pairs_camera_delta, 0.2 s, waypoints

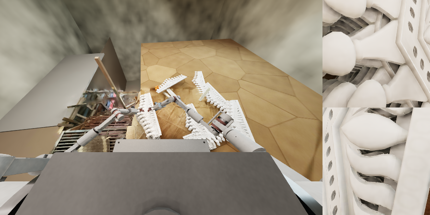R -101 33 941, -57 30 76, 78 -8 62, 78. L -215 48 932, 37 7 93, 89 -31 -33, 78. Base. Camera 948, 0 -59 -81

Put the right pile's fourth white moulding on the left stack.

R: position x=-8 y=+3 z=-2 rotation rx=+0.1 ry=+0.4 rz=-0.5 | L: position x=-9 y=+2 z=-2 rotation rx=-0.2 ry=-0.2 rz=+0.0 | base forward=+0 left=+0 turn_left=+0.0
